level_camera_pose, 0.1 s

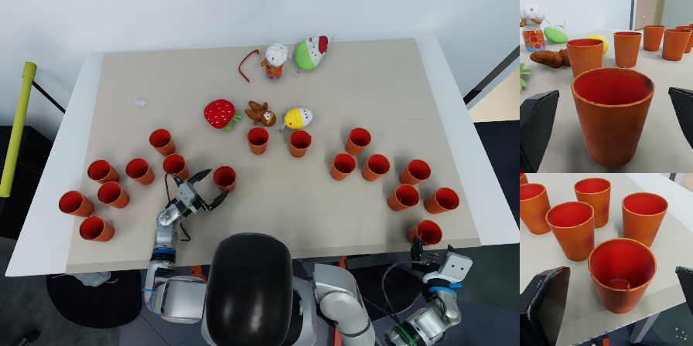R 444 767 113, 26 35 90, 96 0 -28, 82. L -125 795 295, 76 -3 65, 65 -1 -76, 81. Camera 872, 0 93 38, 100 0 0
R611692278526535590596500472082 L469699324576497565565499424081

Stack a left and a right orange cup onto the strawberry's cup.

L457691319570500572572499430082
